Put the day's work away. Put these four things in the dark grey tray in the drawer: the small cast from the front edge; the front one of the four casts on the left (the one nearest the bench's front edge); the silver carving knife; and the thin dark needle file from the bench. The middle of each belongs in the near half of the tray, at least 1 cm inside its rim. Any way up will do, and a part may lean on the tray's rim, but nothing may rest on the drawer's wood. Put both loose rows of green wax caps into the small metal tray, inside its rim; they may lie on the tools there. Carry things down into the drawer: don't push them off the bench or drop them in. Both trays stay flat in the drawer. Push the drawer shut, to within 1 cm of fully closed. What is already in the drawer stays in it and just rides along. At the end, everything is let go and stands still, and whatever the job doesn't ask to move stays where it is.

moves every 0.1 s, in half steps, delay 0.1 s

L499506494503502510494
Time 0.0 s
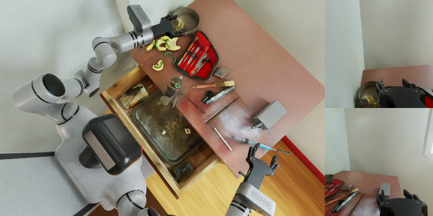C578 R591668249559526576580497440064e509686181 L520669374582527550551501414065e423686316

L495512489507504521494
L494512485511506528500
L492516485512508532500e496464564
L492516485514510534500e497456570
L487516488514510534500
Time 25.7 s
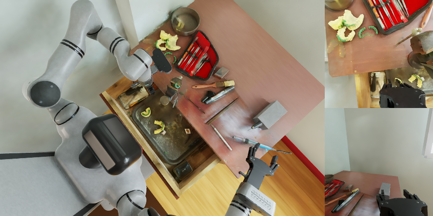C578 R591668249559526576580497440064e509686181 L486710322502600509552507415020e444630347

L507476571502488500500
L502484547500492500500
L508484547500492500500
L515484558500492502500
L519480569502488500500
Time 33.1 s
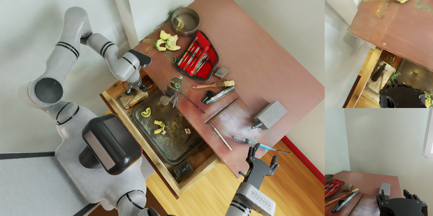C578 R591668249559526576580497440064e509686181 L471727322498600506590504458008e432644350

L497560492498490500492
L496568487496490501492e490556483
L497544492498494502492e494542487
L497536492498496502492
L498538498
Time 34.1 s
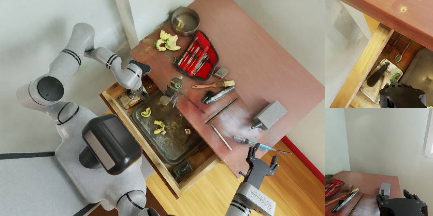C578 R591668249559526576580497440064e509686181 L470747320497600504594504465008e430657345

L500516498
L500516500
L500516498500498500492
L500510498500498502514
L500504498500498500513
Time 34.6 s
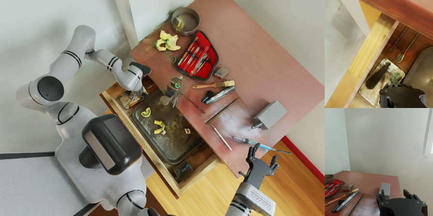C578 R591668249559526576580497440064e509686181 L470750320497600504594504466009e429659345

L500500500500500500511
hold
hold
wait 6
L500468500500498500500
L500434500500496498500
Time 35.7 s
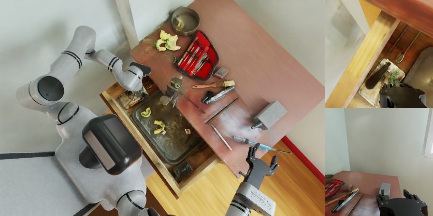C578 R591668249559526576580497440064e509686181 L470749320496600504594505467020e430658345

L509404509501486494500
L510392513501476492500
L521388525501472492500
L528392530501470492500
L543400544501466490500e509458509
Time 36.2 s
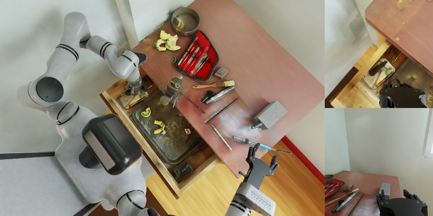C578 R591668249559526576580497440064e509686181 L473725322500600502599500485020e430647349

L552408551501466492500e513462506
L550436551499470494500
L550456547499476494500
L549464545499476494500
L535474529501484496500
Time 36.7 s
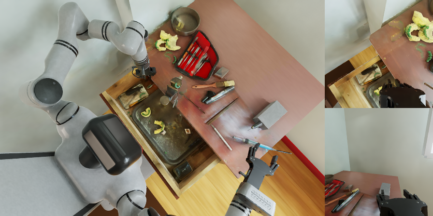C578 R591668249559526576580497440064e509686181 L486706335506600501599493515020e434638351

L534482531501486496500
L545484540499482496500
L556482548499480496500
L541488529499488496500
L541492529499488496500
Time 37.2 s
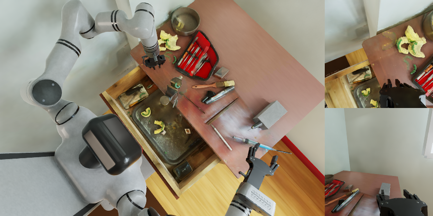C578 R591668249559526576580497440064e509686181 L495703343509600501596492528020e439635349

L549496541498484498500
L555494543498482498500
L539496527498488498500
L533498522500490498500
L531502524500492498500
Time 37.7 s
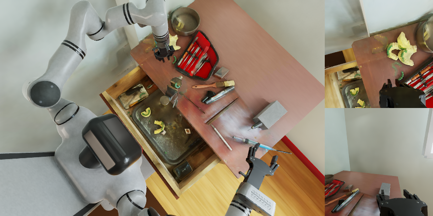C578 R591668249559526576580497440064e509686181 L506702352510599500591491541020e447632346

L529502522500494498500
L524500517500494498500
L521500513500494498500
L517500510
L513500510500496500500
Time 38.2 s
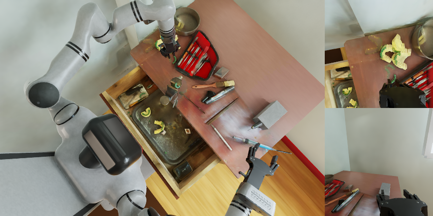C578 R591668249559526576580497440064e509686181 L512702357512599500588490546020e453630342

L513500510
L513500510500498500500
L515500508500496500500
L509500505
L506500501
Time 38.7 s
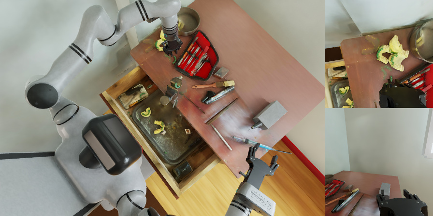C578 R591668249559526576580497440064e509686181 L514702359512599499587490549020e457629339

hold
hold
hold
hold
hold
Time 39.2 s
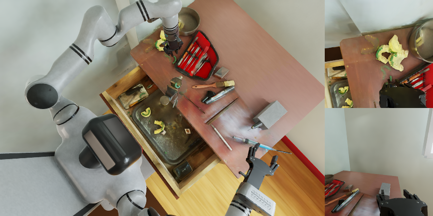C578 R591668249559526576580497440064e509686181 L515703359512599499587490549020e458629338

hold
L504512501508500503500
L508526503513500506500
L508540499508502503500
L506544501
L500536502
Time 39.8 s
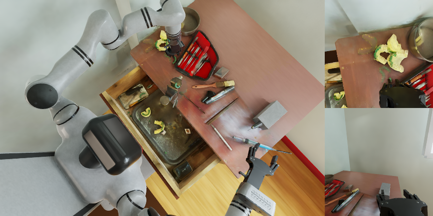C578 R591668249559526576580497440064e509686181 L516708359510599505587489548020e459631337

L498526502
L500518500
L498514500
L498510502500500502493
L498512502500500502493
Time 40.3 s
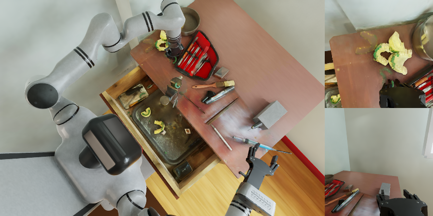C578 R591668249559526576580497440064e509686181 L517712360510599505587489548019e460633336

L498510500500498500482
L498506502500498500485
L496502501500500500492
L496502501500500500492
L496502501500498502492
